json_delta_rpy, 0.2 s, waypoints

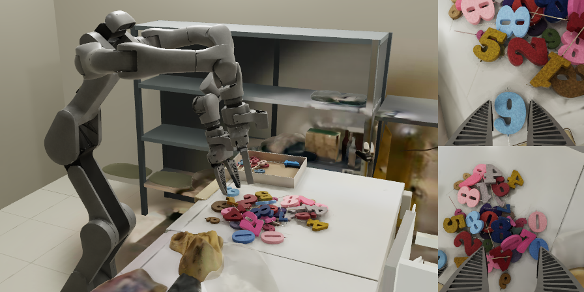R 599 -223 183, 21 4 -98, 33 -94 4, 88. L 469 -17 25, 33 -8 -94, -39 -92 -6, 64. Camera 1018 -1670 832, -32 88 -34, 94 34 0

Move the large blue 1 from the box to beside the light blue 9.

{"right": {"position": {"x": -0.2, "y": 0.1, "z": 0.0}, "grip": 0.75}, "left": {"position": {"x": 0.8, "y": 0.4, "z": 16.9}, "rotation": {"roll": 0.1, "pitch": 0.0, "yaw": 0.1}, "grip": 0.55}}
